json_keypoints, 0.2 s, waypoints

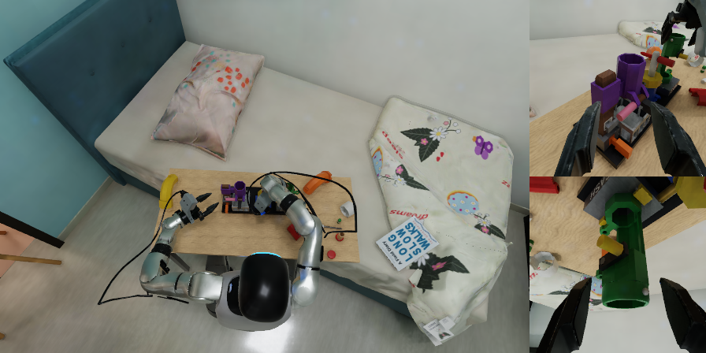R 382 -82 246, 33 -35 -87, 72 69 0, 62. L 320 186 257, 68 -73 -6, -73 -68 1, 45. Camera -105 -14 1226, 48 1 -87, 6 -100 2
{"right": {"points": [341.5, -39.7, 351.4, 351.9, -110.2, 246.6, 411.1, -53.5, 246.3]}, "left": {"points": [238.6, 273.6, 264.6, 296.4, 163.8, 257.5, 343.9, 207.9, 257.1]}}

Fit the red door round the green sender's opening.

{"right": {"points": [337.4, -46.7, 389.9, 338.5, -89.7, 270.4, 403.0, -38.9, 281.4]}, "left": {"points": [220.9, 197.7, 263.2, 276.1, 88.2, 243.6, 323.5, 130.6, 243.5]}}
